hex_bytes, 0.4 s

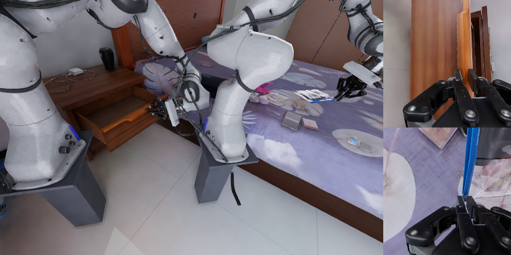R 800 311 708, -2 98 21, -33 -21 92, 12. L -183 504 713, -92 37 9, -34 -91 23, 19. Camera 814, 7 64 76, 99 -11 0

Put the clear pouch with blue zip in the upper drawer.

800802800800800800FFC800800800800800800FFC
